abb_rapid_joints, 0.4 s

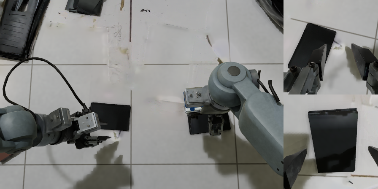R joints -43 64 -19 78 -50 -26 -73, 377 -157 32, -1 0 -100, 99 14 -1, 94. L joints 7 -35 92 -92 -47 -3 5, 308 127 82, 18 -59 -78, -95 -33 3, 38. Camera 102 18 1187, 27 2 -96, 6 -100 0
T_ROB_R: MoveAbsJ [-42.7,64.5,-18.5,77.7,-49.8,-26.2,-72.9], vmax, fine, tool0;
T_ROB_R: g_MoveTo 93.9;
T_ROB_L: MoveAbsJ [6.8,-35.1,92.1,-92.1,-47.5,-3.1,4.8], vmax, fine, tool0;
T_ROB_L: g_MoveTo 37.9;

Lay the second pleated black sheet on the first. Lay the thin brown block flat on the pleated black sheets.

T_ROB_R: MoveAbsJ [-43.6,63.7,-18.4,78.8,-49.8,-26.5,-72.4], vmax, fine, tool0;
T_ROB_R: g_MoveTo 98.7;
T_ROB_L: MoveAbsJ [7.1,-27.8,90.5,-94.8,-46.4,1.1,6.6], vmax, fine, tool0;
T_ROB_L: g_MoveTo 50.9;
